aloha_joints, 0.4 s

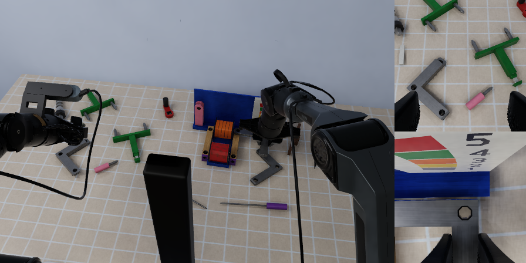R joints 22 127 -91 -7 43 30, 459 -131 38, 29 2 -96, -4 -100 -3, 20. L joints 4 58 -36 -7 27 6, 288 297 203, 71 1 -70, 2 -100 0, 63. Camera -191 -49 766, 67 10 -74, 15 -99 0
[0.076, 1.009, -0.629, -0.116, 0.476, 0.099, 0.63, 0.383, 2.210, -1.584, -0.124, 0.744, 0.521, 0.20]

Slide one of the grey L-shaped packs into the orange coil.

[0.076, 1.009, -0.629, -0.116, 0.476, 0.099, 0.64, 0.394, 2.215, -1.597, -0.118, 0.749, 0.525, 0.08]
